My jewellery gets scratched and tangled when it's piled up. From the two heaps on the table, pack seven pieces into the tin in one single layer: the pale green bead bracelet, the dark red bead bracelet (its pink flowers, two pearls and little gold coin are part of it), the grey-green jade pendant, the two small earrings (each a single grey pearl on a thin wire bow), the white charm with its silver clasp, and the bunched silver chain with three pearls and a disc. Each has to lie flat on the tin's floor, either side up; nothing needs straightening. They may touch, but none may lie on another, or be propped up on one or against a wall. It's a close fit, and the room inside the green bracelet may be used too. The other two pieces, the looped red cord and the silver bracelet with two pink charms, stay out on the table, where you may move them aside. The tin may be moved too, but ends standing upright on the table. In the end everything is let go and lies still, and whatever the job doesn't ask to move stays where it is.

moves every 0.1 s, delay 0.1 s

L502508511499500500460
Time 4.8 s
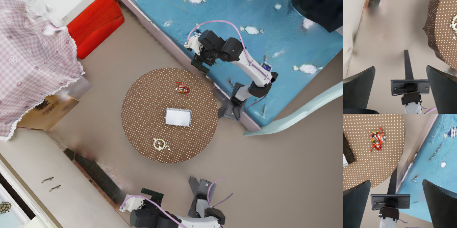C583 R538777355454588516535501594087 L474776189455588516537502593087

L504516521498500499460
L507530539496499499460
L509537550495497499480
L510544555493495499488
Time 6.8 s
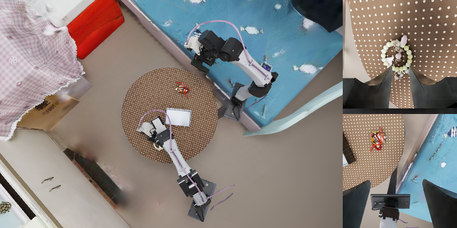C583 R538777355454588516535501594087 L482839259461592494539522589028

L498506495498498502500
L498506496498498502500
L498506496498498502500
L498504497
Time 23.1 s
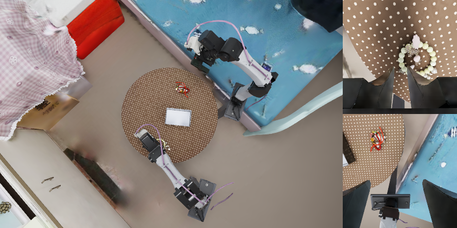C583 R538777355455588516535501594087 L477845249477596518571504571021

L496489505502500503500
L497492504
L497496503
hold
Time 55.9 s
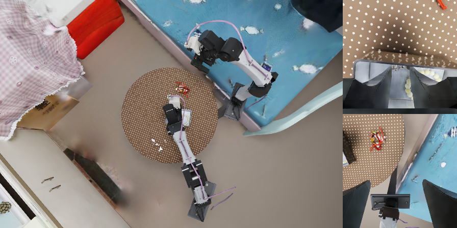C583 R538777355455588516535501594087 L507846302506581559600491502029

L504508496
L504508495498502499490
L504505496
L503504497499502499504
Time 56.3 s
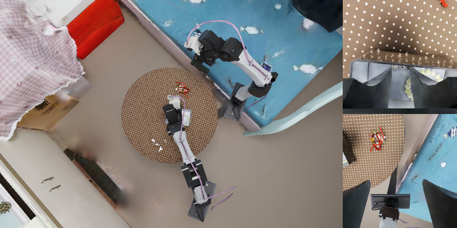C583 R538777355455588516535501594087 L508847302506581559600491502029

L503504497
L502502498499501499490
hold
L500501499500500500504
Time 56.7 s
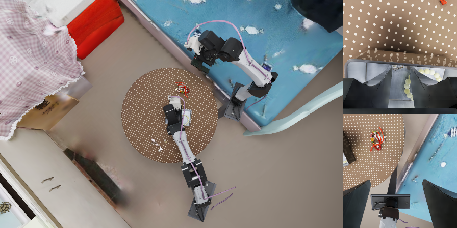C583 R538777355455588516535501594087 L508848301508581558600490500029

hold
L499500500500500500490
L499499501
L499498501501499500504
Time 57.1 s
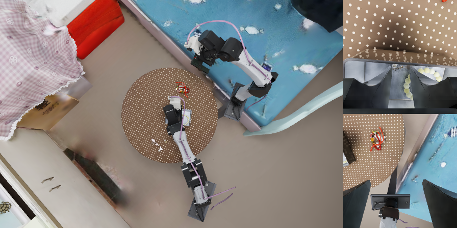C583 R538777355455588516535501594087 L509848301508581558600490500029

L500498501501500500514
L500497501501500500506
L499491502502500501500
L498485503503499502500
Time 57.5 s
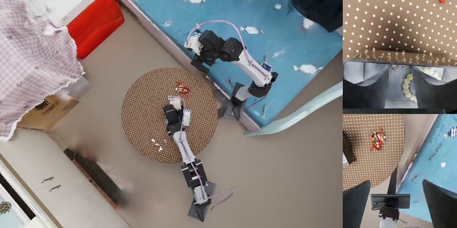C583 R538777355455588516535501594087 L509848301509581558599490500037

L497481503503499502500
L497478503504499502500
L496472504506499503500
L496467505507499503500
L496453507508499504500
L495442509508499504500
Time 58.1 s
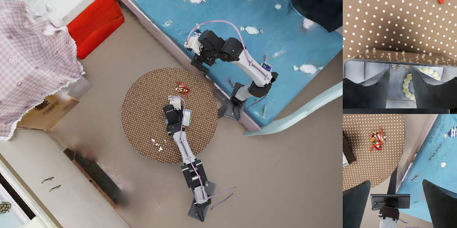C583 R538777355455588516535501594087 L509847301508581558599490500036

L494431507508499504500
L491422509509498504500
L487429496506488504500
L484439485503478504500
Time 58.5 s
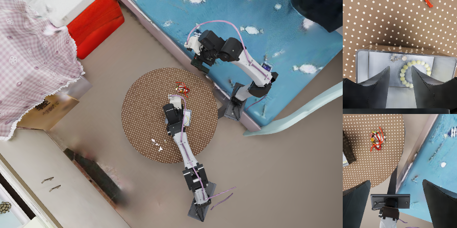C583 R538777355455588516535501594087 L509836300508581557599490500036

L476456466497459502491
L468470452493443501491
L463479443491431497495
L458482442492425496500
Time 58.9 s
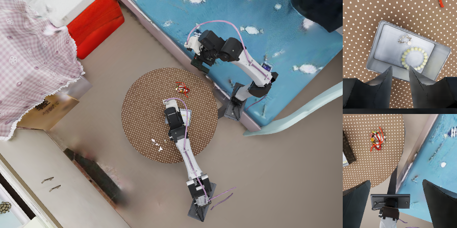C583 R538777355455588516535501594087 L505827290490586550594491534027

L456484443495423495500
L457484445497422495500
L459487447499422495500
L460490450501422495500
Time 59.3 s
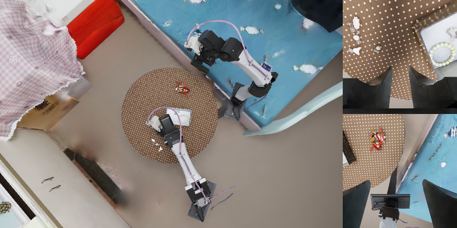C583 R538777355455588516535501594087 L496829268474595516547498588027

L461493452504423495500
L464497451505423494500
L471507457506434495500
L479516463506445495500
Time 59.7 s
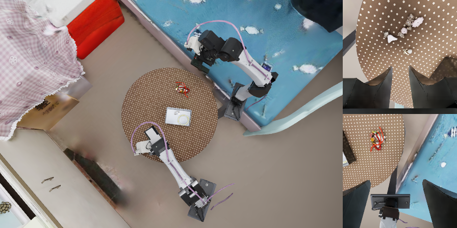C583 R538777355455588516535501594087 L485831250480598493473501596027

L490519480505465498500
L493519495505480501500
L497512501503490503500
L499508500501494502500
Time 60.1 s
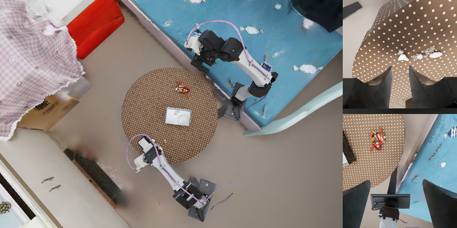C583 R538777355455588516535501594087 L482840243488599490441501581027

L498503499500495502500
L497500498500496502500
L498499498500497502500
L498499498500498502500
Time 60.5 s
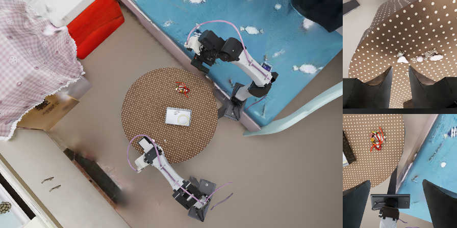C583 R538777355455588516535501594087 L482842243488599490439501579027

L497498499500498502500
L497497499500498502500
L497497499500498502500
L498497499
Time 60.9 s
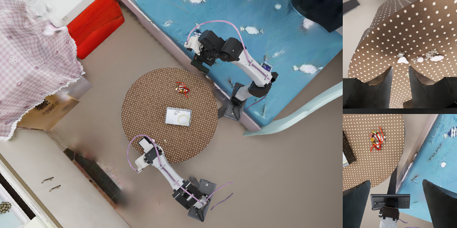C583 R538777355455588516535501594087 L482842243489599490439501579027

L498498499
L498497499
L498497499
L498497499
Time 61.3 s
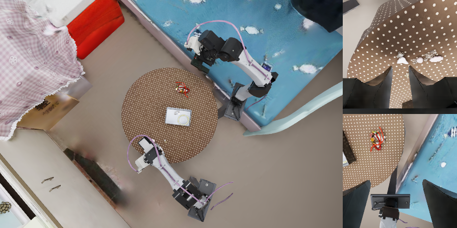C583 R538777355455588516535501594087 L482842243488599490438501578027

L499497500
L500497500
L500497500
L499503500500502500500
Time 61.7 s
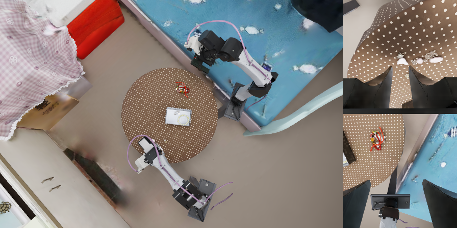C583 R538777355455588516535501594087 L481842243488599490438500578027

L499509500500503500500
L499514500499504499500
L501517498498505498500
L502518499498505498500
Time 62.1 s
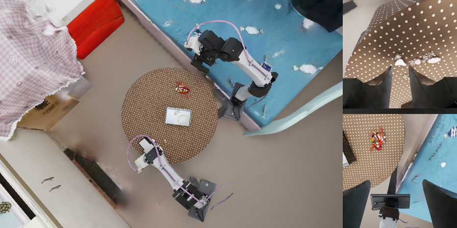C583 R538777355455588516535501594087 L481843244486599492438498579027

L503521497497504497500
L504520497497503497500
L503520497496503497500
L504519496496503496500
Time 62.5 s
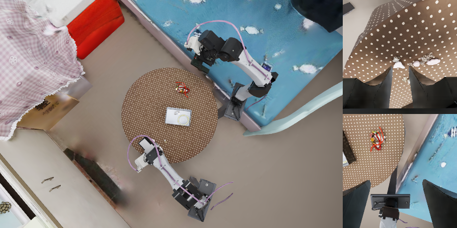C583 R538777355455588516535501594087 L480845244484599493440496580027

L503518496496502496500
L504517496497502497500
L504516497497502497500
L504515497497502496500
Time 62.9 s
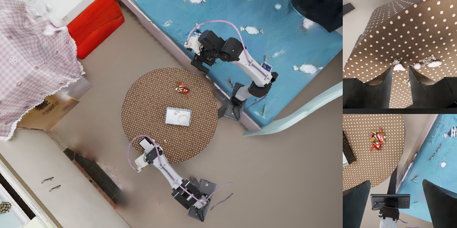C583 R538777355455588516535501594087 L480846244485599492440497580027

L503512498497502497500
L503512498497502497500
L502510498497502497500
L501506499
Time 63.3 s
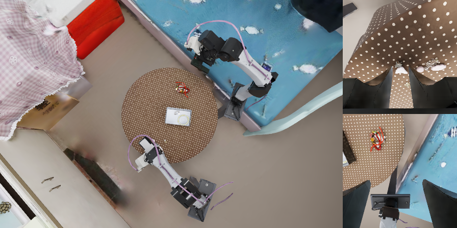C583 R538777355455588516535501594087 L481849243486599491440499580027

hold
L499499502
L499498502
L498498502
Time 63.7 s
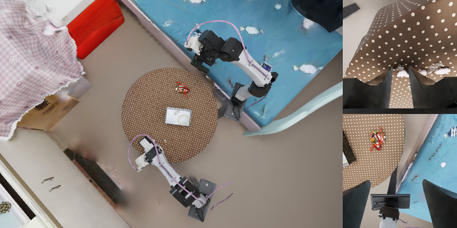C583 R538777355455588516535501594087 L481850243487599489441501581027

L498498502
L499498502
L499498502
hold
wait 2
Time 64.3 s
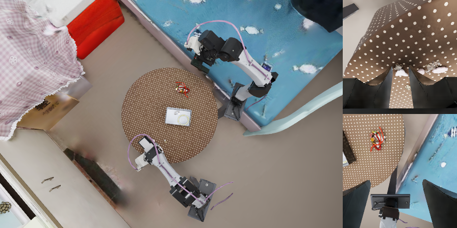C583 R538777355455588516535501594087 L481850244487599490441500581027

hold
hold
L500500500500500500481
L500500500500500500481
L500500500500500500490
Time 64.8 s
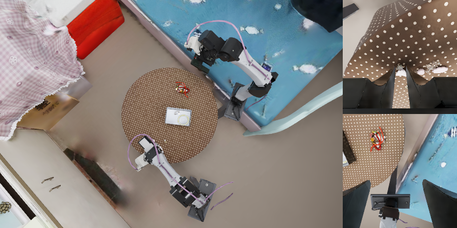C583 R538777355455588516535501594087 L481850243487599490441500581017

L500500500500500500493
L500500500500500500493
L500500500500500500493
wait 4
L499494501502500502490
L497487503503500503490
L496480504505500504490
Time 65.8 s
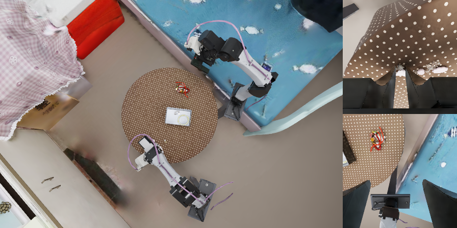C583 R538777355455588516535501594087 L481850243487599490441500581015

L495474505506500506490
L494464507509500508490
L493456508510500510490
L502452521507522507490
